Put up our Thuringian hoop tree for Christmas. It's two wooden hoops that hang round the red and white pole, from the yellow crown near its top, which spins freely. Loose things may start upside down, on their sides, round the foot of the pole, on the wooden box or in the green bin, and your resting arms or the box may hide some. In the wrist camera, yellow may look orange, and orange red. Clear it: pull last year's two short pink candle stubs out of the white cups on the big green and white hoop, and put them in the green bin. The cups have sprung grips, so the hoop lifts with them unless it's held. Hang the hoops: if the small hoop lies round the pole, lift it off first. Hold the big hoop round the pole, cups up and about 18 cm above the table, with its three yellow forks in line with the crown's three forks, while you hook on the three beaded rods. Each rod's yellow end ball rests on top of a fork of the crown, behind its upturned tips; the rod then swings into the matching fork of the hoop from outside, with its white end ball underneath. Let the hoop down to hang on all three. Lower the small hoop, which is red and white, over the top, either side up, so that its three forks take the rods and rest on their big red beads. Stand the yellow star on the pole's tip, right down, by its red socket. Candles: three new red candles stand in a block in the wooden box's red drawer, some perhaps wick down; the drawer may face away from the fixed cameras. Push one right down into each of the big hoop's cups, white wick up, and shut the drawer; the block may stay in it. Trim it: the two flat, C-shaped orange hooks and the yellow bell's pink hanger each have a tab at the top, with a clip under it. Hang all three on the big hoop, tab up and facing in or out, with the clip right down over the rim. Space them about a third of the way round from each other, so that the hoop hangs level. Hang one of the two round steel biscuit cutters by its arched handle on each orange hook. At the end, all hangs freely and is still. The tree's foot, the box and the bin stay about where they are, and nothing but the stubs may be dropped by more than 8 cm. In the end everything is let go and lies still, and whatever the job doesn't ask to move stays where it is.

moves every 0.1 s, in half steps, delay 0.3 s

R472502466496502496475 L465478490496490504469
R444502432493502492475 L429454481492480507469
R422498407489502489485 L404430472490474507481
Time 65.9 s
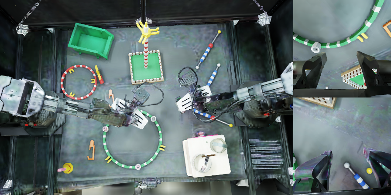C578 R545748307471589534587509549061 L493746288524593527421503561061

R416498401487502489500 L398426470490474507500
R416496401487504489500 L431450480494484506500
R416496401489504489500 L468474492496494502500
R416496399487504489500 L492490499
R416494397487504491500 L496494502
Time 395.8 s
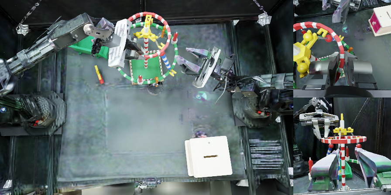C578 R536685330414468539543496590028 L503682325562578491486501401007

L502494498
L502496498
L502496498
hold
hold
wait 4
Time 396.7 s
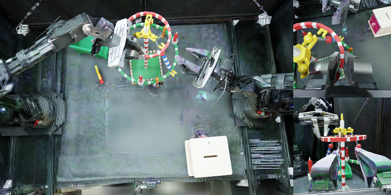C578 R536685330414468539543496590028 L503681325563577492485501401008

L498508498500500504492
L494516494499500508492
L496514494499500508492
L498516498
L500520502
L500524502
L498530502
L498532500
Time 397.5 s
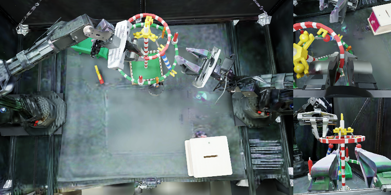C578 R536685330414468539543496590028 L503682324561579492485502401008

L498530500
L498524498
L498516498
L496514500
L496514500
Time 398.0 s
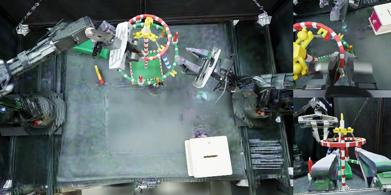C578 R536685330414468539543496590028 L503685324561579492485501401008

L496514500
L496514500
L498512500
L498508502
L498504502
hold
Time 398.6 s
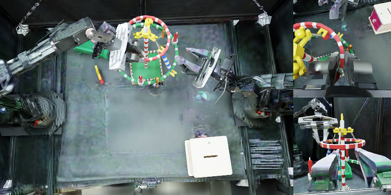C578 R536685330414468539543496590028 L503687324560580492485501401008

hold
hold
L500502500498500500520
L500502500498500500520
L500500502500500500516
hold
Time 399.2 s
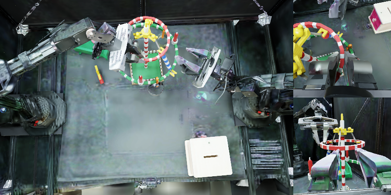C578 R536685330414468539543496590028 L503687324560580491485500401009

hold
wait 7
L488482503
L472464504
L463446508
L462434506
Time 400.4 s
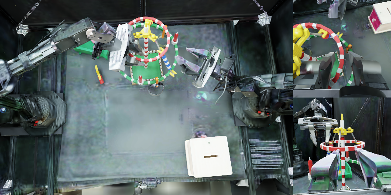C578 R536685330414468539543496590028 L503687323560580491485500401026

L446458503504510498507
L430480500508520502507
L420500501510524507500
L422526501509526511500
L428542501509528511500
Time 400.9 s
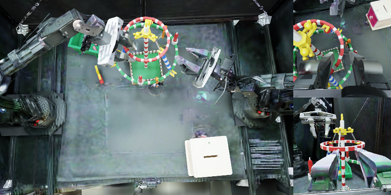C578 R536685330414467539543496590028 L494680325558581490481501402031

L440544502507526510500
L449552509505526510500
L455562511505526510500
L459568515505526512500
L461574518505526512500
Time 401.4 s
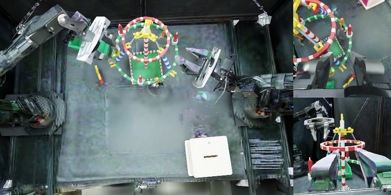C578 R536685330414467539543496590028 L477688327548586485459508409033

L463580520505528514500
L463578520505526514500
L461576520505526512500
L457574517505526512500
L455572519507524512500
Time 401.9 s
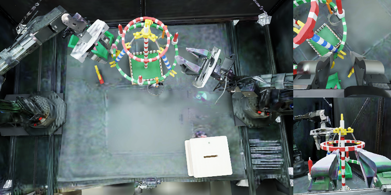C578 R536685330414467539543496590028 L470701330539590482441509420033

L453572515507526512500
L449576513505526512500
L447576511505526510500
L463552508503516508500
L470556506503518508500
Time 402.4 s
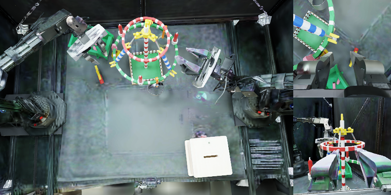C578 R536685330414467539543496590028 L460715334527594481425508434033

L470564506503522510500
L466570506503524510500
L474554504503518508500
L480548503501514508500
L484544501501514508500
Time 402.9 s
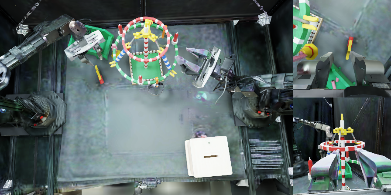C578 R536685330414467539543496590028 L452729337517597481414506450033

L486542501501514508500
L488536501502512506500
L490532499502510506500
L492526498500508506500
L492524498500508504500
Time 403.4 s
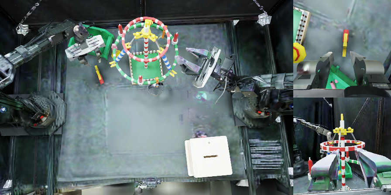C578 R536685330414467539543496590028 L449737338512598482409503459033

L492524496500508504500
L492524496500508504500
L494520498500508504500
L496514496500506504500
L496510494
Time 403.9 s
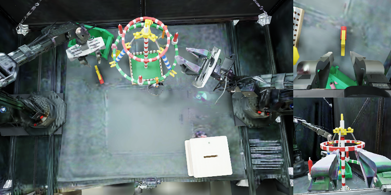C578 R536685330414467539543496590028 L448741339509598482407502462033

L498506494
L499506492
L499506492
L498506494
L500504496
hold
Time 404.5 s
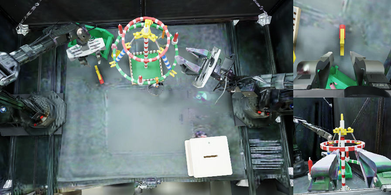C578 R536685330414467539543496590028 L447742339508598482406501465033

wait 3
L502520494
L503538490
L505546490
L504536492
L502528492
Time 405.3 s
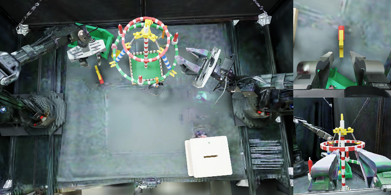C578 R536685330414467539543496590028 L447745338507598482406500465033

L502524494
L502522494
L504518494
L504516496
L502516496
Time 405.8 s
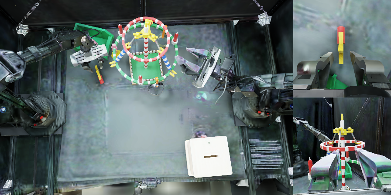C578 R536685330414467539543496590028 L448752336507598482406500465033

L502516494
L502512496
L502506498
hold
hold
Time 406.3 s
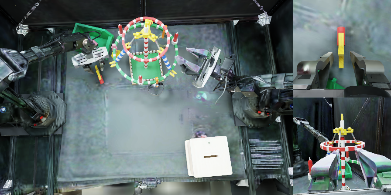C578 R536685330414467539543496590028 L448756336507598482406500465033

hold
L500500498500498500467
L500500498500498500467
L500500498500498500480
L502498500500498498491
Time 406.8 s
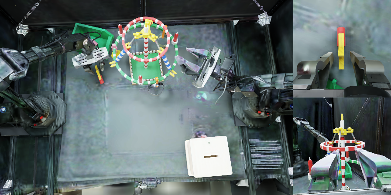C578 R536685330414467539543496590028 L448756335507598482406500465020

L502498500500498498491
L500498500500500500491
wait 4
R477468509 L494476500
R454436523 L488450499
R440410530 L484422501504502498491
R440404534 L483404509508504497491
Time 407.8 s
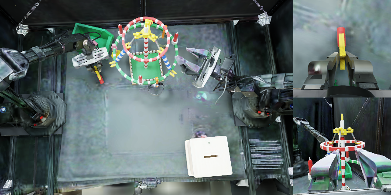C578 R534684330414468539543496590028 L448756335507598482406500465009

R436394536 L507384522521516491491
R433386538 L530372532531526488491
R456420525 L548360535539536486491
R481458513 L558354532543542485491
R496484506 L560348530547544485491
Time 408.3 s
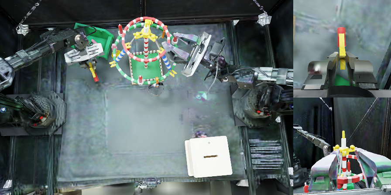C578 R520665337414468539542497590028 L447737336508599489404505472009

R500488504 L560348530547544483491
R500490504 L564348530547544483491
R500490502 L568348528547544481491
R502492502 L573348525547542481491
L577348521547542481491
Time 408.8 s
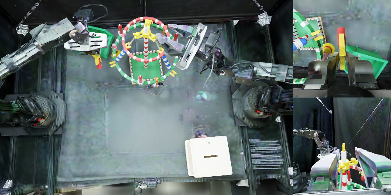C578 R518661338414468539542496590028 L458710340518598513402517505009

R502496502 L577354517547540483491
L579360515545540483491
L581362511547538481491
L584360509549538481491
L588362506549538479491
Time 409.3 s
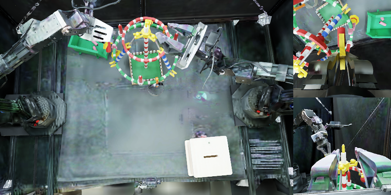C578 R518660339414468539543496590028 L473680343537586535412521542009

L590368504549538479491
L580390505543532483491
L570408504535526484491
L552432503525518488491
L540446503521514489491
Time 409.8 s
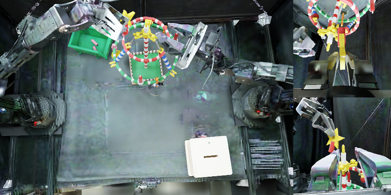C578 R518660338414468539543496590028 L492651344561564547433510574009

L534454502519512491491
L532456504519512491491
L526476502514510493491
L518492501510506493491
L514512501508504495491
